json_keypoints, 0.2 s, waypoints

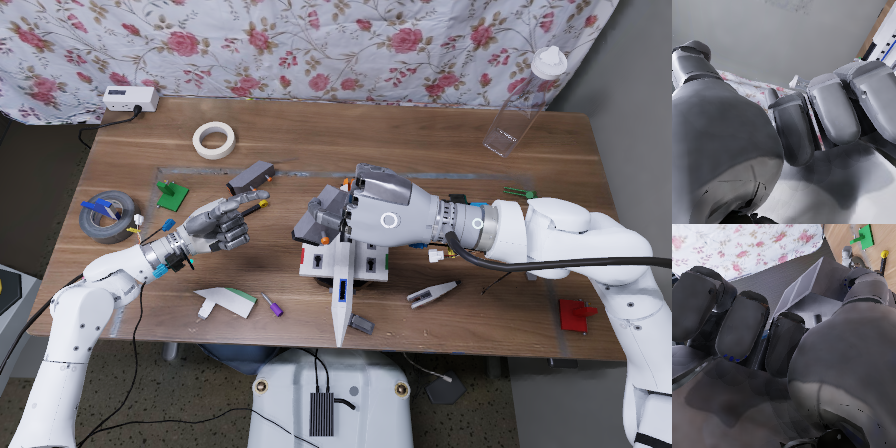R 434 1 416, 62 45 -64, 1 -82 -57, 47, tips -43 -140 234, -41 -200 237, -13 -144 135, 8 -147 132, 28 -154 129. L 483 158 317, -16 -84 52, 57 -51 -64, 65, tips -67 129 226, -69 207 226, -25 147 126, -5 154 128, 13 161 121. Camera 149 4 947, 43 0 -90, 2 -100 1
{"right": {"points": [359.9, -53.6, 492.9, 433.5, 28.2, 434.7, 433.9, -26.3, 396.5], "thumb": [-42.5, -140.4, 234.3], "index": [-40.8, -199.6, 236.6], "middle": [-13.0, -144.2, 134.9], "ring": [7.9, -146.9, 131.7], "little": [28.5, -154.0, 128.9]}, "left": {"points": [502.4, 259.0, 254.1, 507.5, 136.7, 289.2, 458.7, 180.2, 344.1], "thumb": [-66.8, 129.2, 226.3], "index": [-68.5, 207.4, 226.3], "middle": [-24.8, 147.1, 125.9], "ring": [-5.4, 153.7, 128.3], "little": [12.7, 160.8, 120.6]}}

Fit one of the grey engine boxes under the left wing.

{"right": {"points": [360.1, -54.1, 493.6, 433.9, 8.8, 422.1, 434.0, -7.6, 410.6], "thumb": [-42.6, -140.2, 234.4], "index": [-40.6, -199.1, 236.6]}, "left": {"points": [455.0, 175.5, 211.4, 441.7, 65.4, 274.9, 426.9, 133.4, 328.7], "thumb": [-66.6, 129.6, 226.3], "index": [-68.3, 206.8, 226.3]}}
